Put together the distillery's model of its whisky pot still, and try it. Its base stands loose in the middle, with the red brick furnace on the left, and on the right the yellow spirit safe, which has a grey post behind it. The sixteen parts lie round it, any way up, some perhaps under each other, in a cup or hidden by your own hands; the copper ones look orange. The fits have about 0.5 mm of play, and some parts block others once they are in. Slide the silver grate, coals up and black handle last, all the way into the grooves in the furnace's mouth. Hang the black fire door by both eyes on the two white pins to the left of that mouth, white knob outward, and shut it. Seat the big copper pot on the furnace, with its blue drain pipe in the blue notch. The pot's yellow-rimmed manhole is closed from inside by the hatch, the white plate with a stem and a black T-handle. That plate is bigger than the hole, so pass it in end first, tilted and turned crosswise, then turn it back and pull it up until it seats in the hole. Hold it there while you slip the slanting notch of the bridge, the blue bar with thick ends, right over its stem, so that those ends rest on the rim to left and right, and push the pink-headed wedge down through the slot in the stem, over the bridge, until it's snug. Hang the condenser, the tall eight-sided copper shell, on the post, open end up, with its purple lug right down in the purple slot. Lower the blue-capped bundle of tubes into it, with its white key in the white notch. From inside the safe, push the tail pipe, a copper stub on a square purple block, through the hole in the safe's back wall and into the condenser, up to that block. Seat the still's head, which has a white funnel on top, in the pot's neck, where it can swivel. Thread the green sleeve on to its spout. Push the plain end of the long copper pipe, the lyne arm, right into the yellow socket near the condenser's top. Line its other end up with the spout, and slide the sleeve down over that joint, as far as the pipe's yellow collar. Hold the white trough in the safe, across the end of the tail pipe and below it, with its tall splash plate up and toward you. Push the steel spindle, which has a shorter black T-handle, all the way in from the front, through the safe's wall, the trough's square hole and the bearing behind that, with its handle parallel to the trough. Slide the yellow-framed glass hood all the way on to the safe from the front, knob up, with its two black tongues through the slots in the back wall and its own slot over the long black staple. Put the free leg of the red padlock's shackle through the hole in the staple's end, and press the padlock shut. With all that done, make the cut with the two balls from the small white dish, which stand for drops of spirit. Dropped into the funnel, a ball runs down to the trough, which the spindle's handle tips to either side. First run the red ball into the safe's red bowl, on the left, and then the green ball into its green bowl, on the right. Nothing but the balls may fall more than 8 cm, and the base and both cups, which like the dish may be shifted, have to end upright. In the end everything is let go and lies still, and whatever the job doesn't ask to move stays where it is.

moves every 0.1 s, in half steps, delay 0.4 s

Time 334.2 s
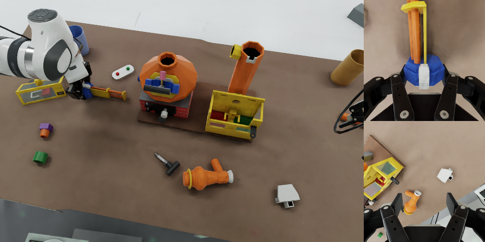C563 R593622298478597512549522416075e593561172 L411692376496600501480500402059e403568272

hold
hold
hold
hold
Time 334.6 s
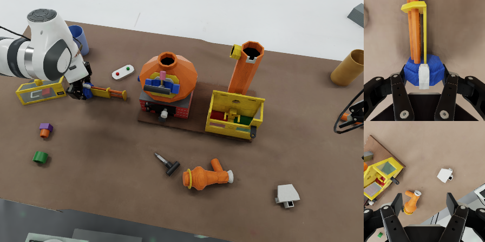C563 R593622298478597512549522416075e593561172 L411692376497600501480500402059e403568272

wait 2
L500486500502502500490
L500470500
L502438502506506499490
L504406499510510498490
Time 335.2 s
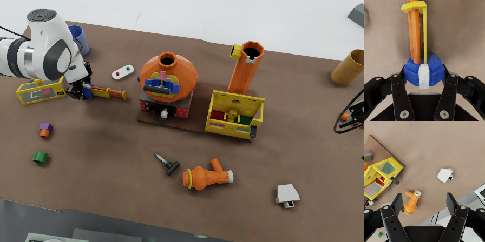C563 R593622298478597512549522416075e593561172 L411692376497600501480500402059e403568272

L507370495516518499490
L512346486520522498490
L514332477524526500490
L515328471527528501490
L514330465529530505490
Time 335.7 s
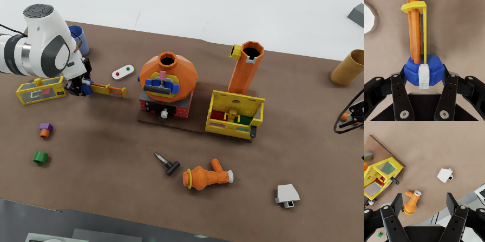C563 R593622298478597512549522416075e593561172 L412686379498600504476504403059e402567269

L514334463529530505490
L516338465530530507490
L516340467528530507490
L517342469528530509490
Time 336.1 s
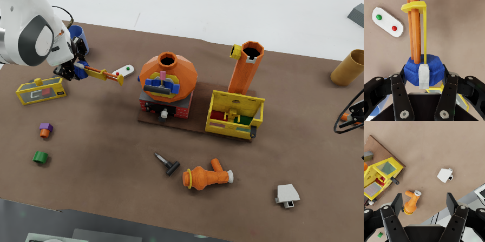C563 R593622298478597512549522416075e593561172 L415663381502598518464517408059e399562257

L519342470528530511490
L523342471531528513490
L528340475531526513490
L536342477531526513490
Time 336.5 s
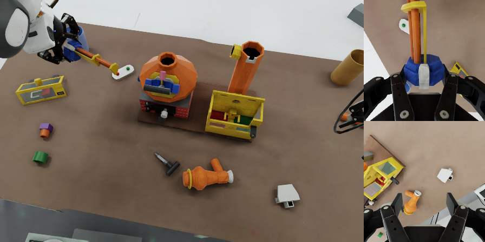C563 R593622298478597512549522416075e593561172 L418638380505594533451531419059e395559242

L545344478531526515490
L557350479531524515490
L567356480533524516490
L580366479533524516490
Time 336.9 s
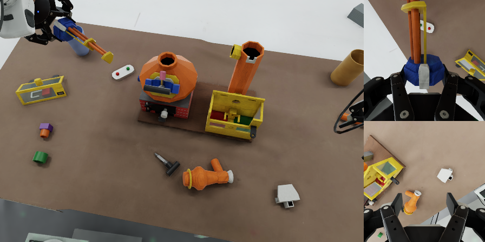C563 R593622298478597512549522416075e593561172 L423615379508588547438541433059e392559232

L590372482535522516490
L600384482536522518490
L611392482536520518490
L602414481531516517490
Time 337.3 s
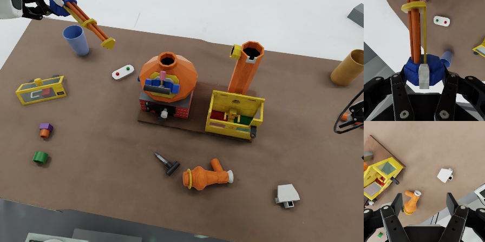C563 R593622298478597512549522416075e593561172 L433594377511580559428547449059e391559226

L595430485529512513490
L586442491526508511490
L560458497519504507490
L563464501519504507490
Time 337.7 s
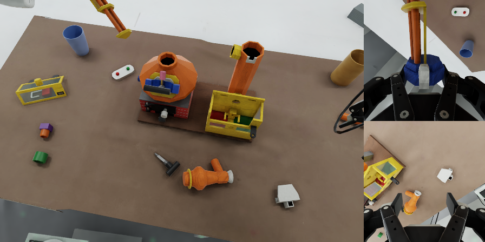C563 R593622298478597512549522416075e593561172 L450578375513570570418548468059e392559224

L570466504521504506490
L584466503524506508490
L568472504519502507490
L570472506519502507490
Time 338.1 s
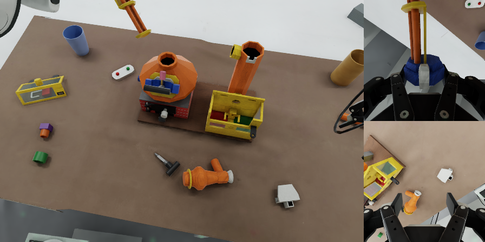C563 R593622298478597512549522416075e593561172 L463571372515562577414546480059e394559224

L570472508522502508490
L582470505524504508490
L568474506519502505490
L570474506521502506490
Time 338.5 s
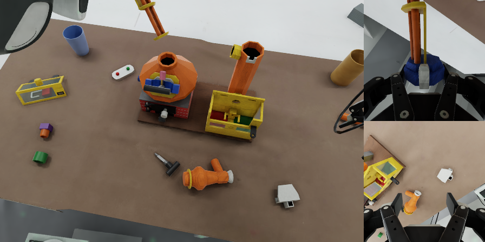C563 R593622298478597512549522416075e593561172 L475569371516556581411543488059e396559225

L574472507523502506490
L586470505526504508490
L572474505521504504490
L574472507521504504490
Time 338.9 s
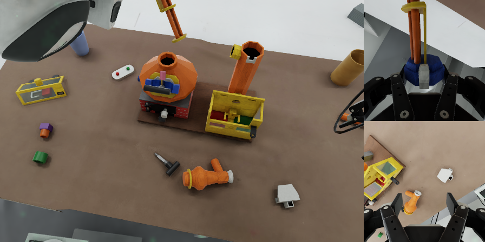C563 R593622298478597512549522416075e593561172 L486567370517550585408539495059e399559228

L577470508523504506490
L587470507526504508490
L572474507519502505490
L572474507519500505490
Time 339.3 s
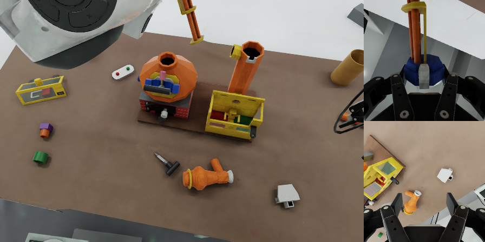C563 R593622298478597512549522416075e593561172 L498566368517543589406534502059e403559231

L575470509521500506490
L586466505526500508490
L570470506521500504490
L574470505521500502490
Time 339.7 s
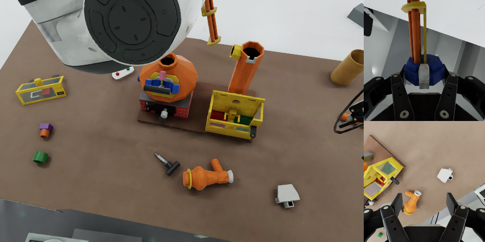C563 R593622298478597512549522416075e593561172 L510565368519535592405529509059e406560236

L578470506523500504490
L586468503523500506490
L597474499525500506490
L604478499525502506490
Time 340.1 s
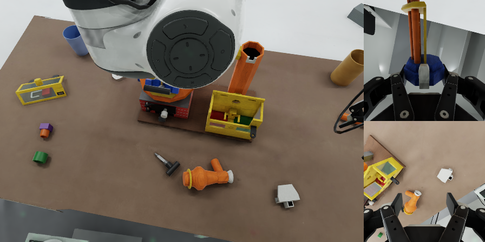C563 R593622298478597512549522416075e593561172 L521564367519528594403522514059e410561243

L586482503523500504490
L580494506523500504490
L572500507525500504490
L560512505525500504490
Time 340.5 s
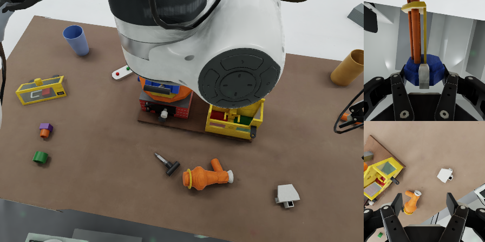C563 R593622298478597512549522416075e593561172 L533563366520519596402513517059e415563250

L545520504525498502490
L527508503520498498490
L513504502518498497490
L504500501516498497490
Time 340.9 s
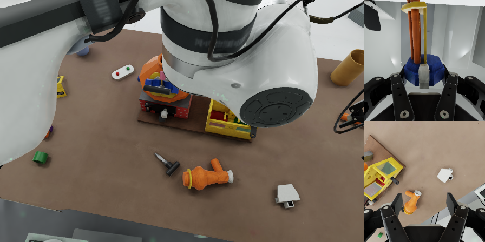C563 R593622298478597512549522416075e593561172 L544566365521512597402505520059e421567258

L498500500516498497490
L496494499515498495490
L495494497513498496490
L495492497513496496490
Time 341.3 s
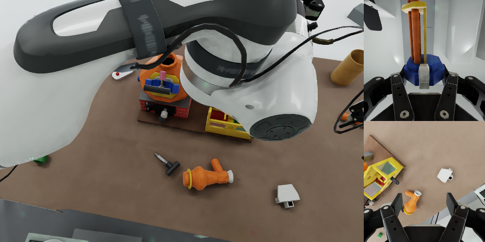C563 R593622298478597512549522416075e593561172 L550573366521507597402501521059e424569261

L495492497513496496490
L497490496513498494490
L497492496513498494490
L497492496511498492490
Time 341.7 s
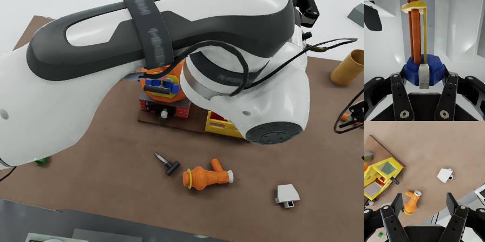C563 R593622298478597512549522416075e593561172 L550576366521506598402499521059e425569262

L497488496511498492490
L497484496511498492490
L497484496511498494490
L497484496511498494490
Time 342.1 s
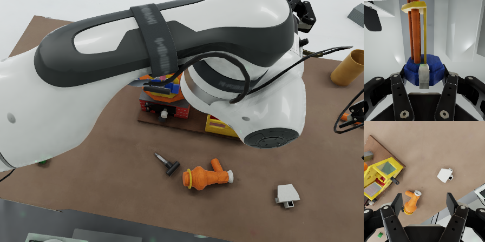C563 R593622298478597512549522416075e593561172 L550579366521505598402498521059e425569262

L497484496509498494490
L498484498509498494490
L498484498509498494490
L498486498505500495490
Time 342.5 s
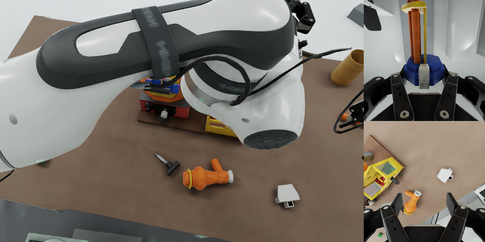C563 R593622298478597512549522416075e593561172 L550579366521504598402498521059e425569262

L498488498
L496492499
L496492499
L496492499
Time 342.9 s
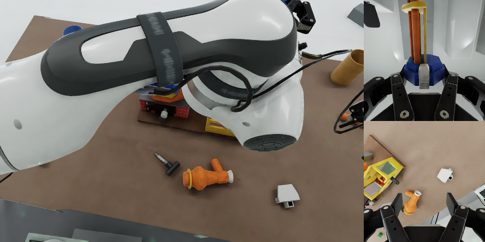C563 R593622298478597512549522416075e593561172 L550578366520501598402499520059e425570261

L496494499
L494498499
L492504501
L492510501500502502490
L492510501
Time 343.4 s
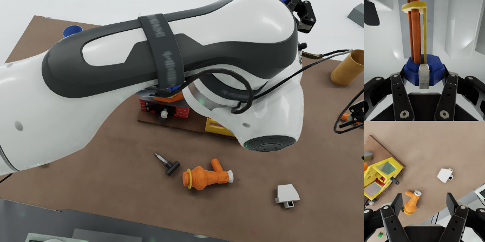C563 R593622298478597512549522416075e593561172 L550578366520500598402500520059e425570261

L494510499
L495508497
L497506496
L497506496
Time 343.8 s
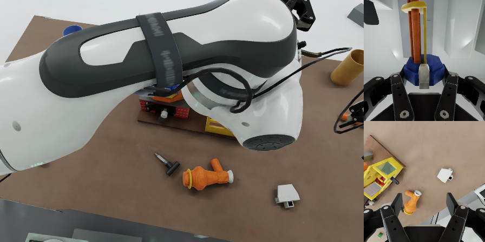C563 R593622298478597512549522416075e593561172 L549577367520499598402500520059e425569261

L497506496
L498504498
hold
hold
hold
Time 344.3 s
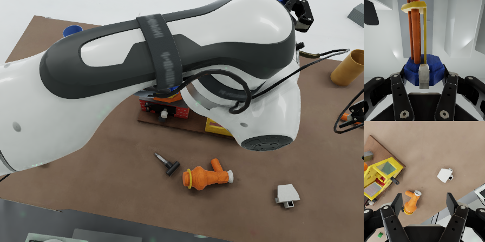C563 R593622298478597512549522416075e593561172 L549578367520499598402500520059e425569261

hold
hold
L502502500
L504502499
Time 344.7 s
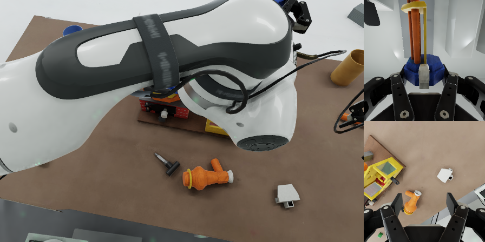C563 R593622298478597512549522416075e593561172 L548578367521499598402499521059e424569260

L504502499
L504502499
L504502499
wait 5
L500504502
L500506502
L502510502
L500512502
L501514504
L501520504
L501524504
L501528504
L501530504
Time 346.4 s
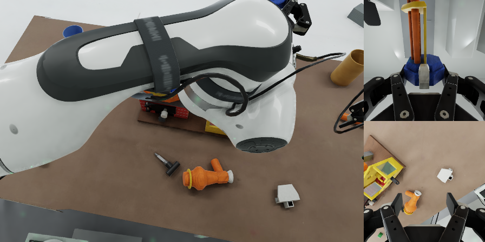C563 R593622298478597512549522416075e593561172 L548579366521499598402499521059e424569260

L501532504
L501532504
L501532504
L501532504
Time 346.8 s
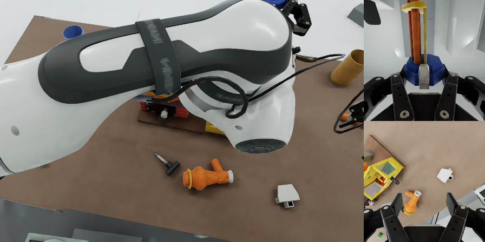C563 R593622298478597512549522416075e593561172 L549579366522498598402499522059e424569260

L501532504
L503532504
L503528504
L505528503
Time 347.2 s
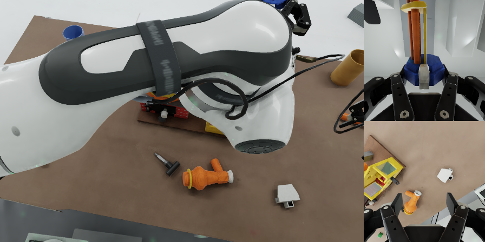C563 R593622298478597512549522416075e593561172 L548579366521497598402499521059e424569260

L505528503
L505526503494500501490
L503526506492500501490
L504522509490500502490
L504520511488500502490
L505518515486500503490
L505516517484500503490
L508512519483502505490
L509508519483502507490
L511506518485502507490
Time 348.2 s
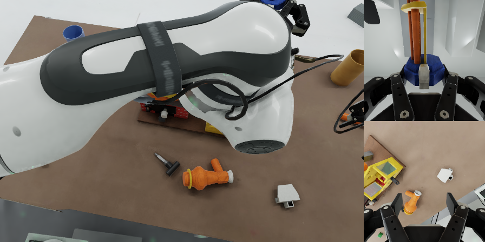C563 R593622298478597512549522416075e593561172 L548579366521498598402500521059e424569260

L511504516487502506490
L508502513489502506490
L508502511491502506490
L508502509493502505490
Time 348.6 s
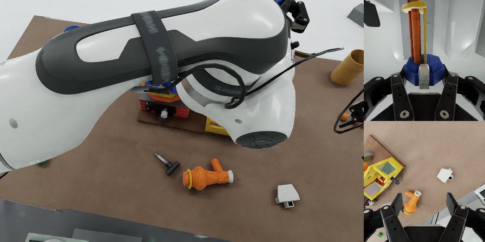C563 R593622298477597512549522416075e593561172 L548579368521502598402501521059e424569261

L508502509493502505490
L508502509493502505490
L507500507495502505490
L505500505
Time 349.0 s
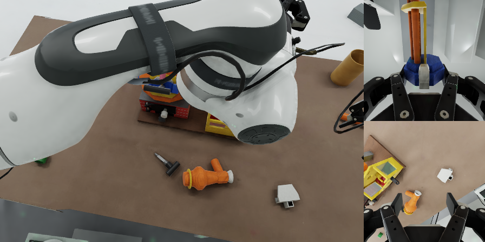C563 R593622298477597512549522416075e593561172 L548580368521504598402501521059e424569262

L502498502
hold
L500494498
L500490498
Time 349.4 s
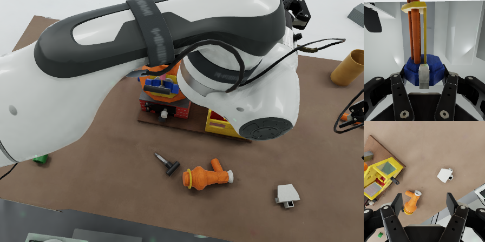C563 R593622298477597512549522416075e593561172 L549580369521507597402500522059e425570262

L500488498
L500490498
L498492500
L498494500
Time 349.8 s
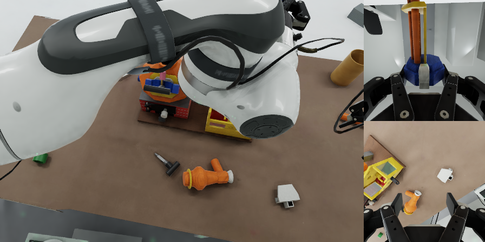C563 R593622298477597512549522416075e593561172 L549581370522508597402499522059e425570263

L499496504
L499498506
L499498506
L499500508
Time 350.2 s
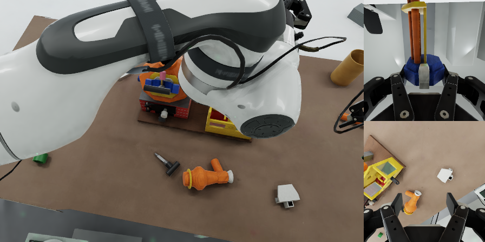C563 R593622298477597512549522416075e593561172 L549580370522508597402499522059e425570263

L499500508
L499500508
L499500508
L499500508
L501500506
L501500506
L501500504
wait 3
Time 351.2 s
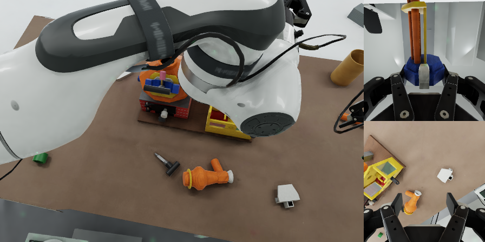C563 R593622298477597512549522416075e593561172 L549580370521508597402500522059e425570263

L500500500
L500502500
L500506500
L500510500
L500512498
L499514496
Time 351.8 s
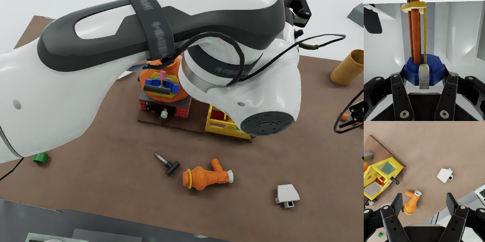C563 R593622298477597512549522416075e593561172 L549580371522508597402499522059e425570263

L499514494
L499512492501500496490
L498514490
L497514486
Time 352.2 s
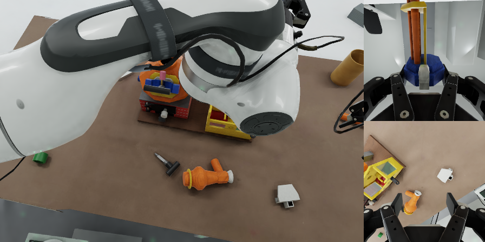C563 R593622298477597512549522416075e593561172 L549581371522508597402498522059e426571264

L497514486501498496490
L496512487
L496510487
L496506487
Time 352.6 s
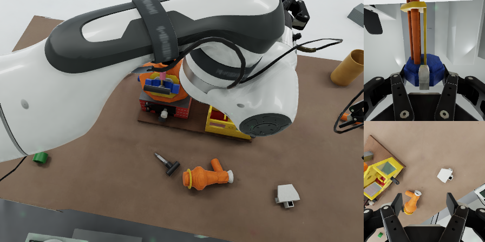C563 R593622298477597512549522416075e593561172 L550582371522507597403498522059e426571264

L494504487
L494502487503498495490
L494502487503498495490
L494502489
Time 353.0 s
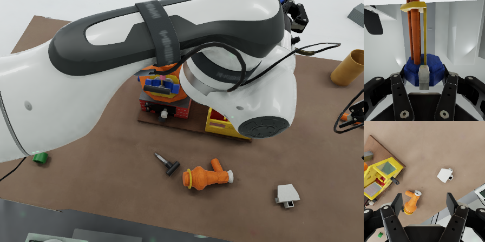C563 R593622298477597512549522416075e593561172 L550584371522507597403497523059e426571264

L492500489
L492496491
L493494493
L495494493
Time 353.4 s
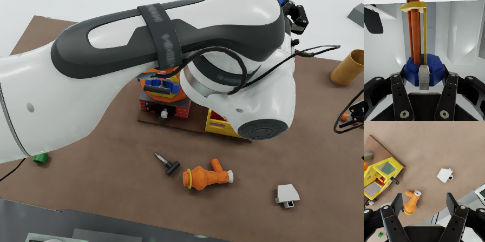C563 R593622298477597512549522416075e593561172 L550584371522506597403499523059e426571264

L495496495
L495496497
hold
hold
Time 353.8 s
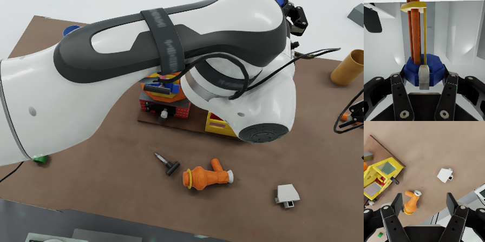C563 R593622298477597512549522416075e593561172 L550585370522506597402499522059e426571264

hold
L502504502
L502504502
L502506500
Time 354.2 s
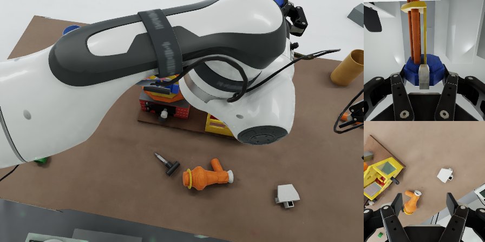C563 R593622298477597512549522416075e593561172 L549584369521505598402499522059e425570263

L502508498502500498490
L503514495506500497490
L504518491508498499490
L504518489512498498490
L504518489512498498490
L504518491512498498490
L503518493510498498490
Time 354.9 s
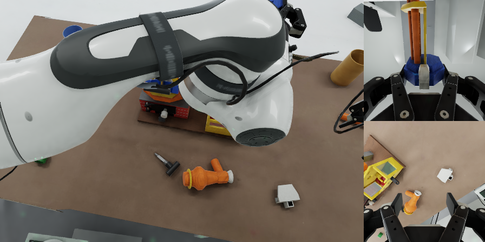C563 R593622298477597512549522416075e593561172 L549585369522504598402500522059e425570263

L504512497506498499490
L504512499
L504512501
L504510501504500499490
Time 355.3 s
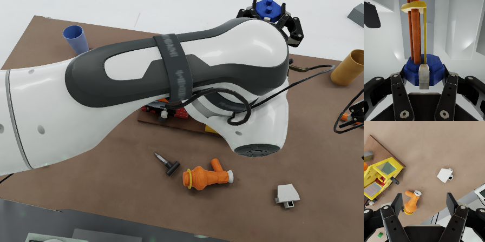C563 R593622298477597512549522416075e593561172 L549588367521499598402499521059e426570262

L506512501
L506512499
L506508499
L506504501
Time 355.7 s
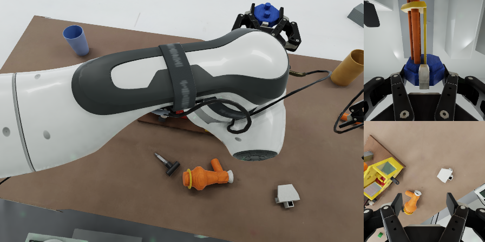C563 R593622298477597512549522416075e593561172 L549590367520498598402499520059e426570262

L506502501
L508500501
L508500501
L508500501
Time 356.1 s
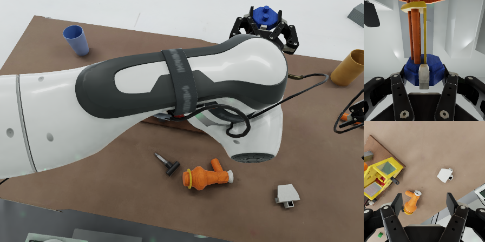C563 R593622298477597512549522416075e593561172 L549592367520497598402499520059e426570262

L506502501
L507504503
L505504505
L505504505
L505506505
L505506505
